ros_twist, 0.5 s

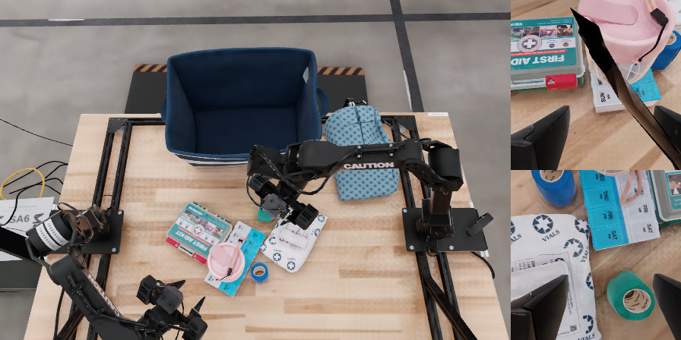R 12 -29 129, -25 31 -92, 64 77 9, 59. L -178 170 118, 60 -47 -64, -60 -80 2, 58. Camera -286 7 1015, 43 1 -90, 0 -100 -1

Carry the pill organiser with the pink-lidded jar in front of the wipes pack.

right_twist: {linear: {x: -0.001, y: 0.036, z: -0.019}, angular: {x: -0.18, y: -0.12, z: 0.17}}
right_gripper: {position: 0.058}
left_twist: {linear: {x: -0.027, y: -0.012, z: -0.029}, angular: {x: 0.11, y: 0.07, z: 0.13}}
left_gripper: {position: 0.058}
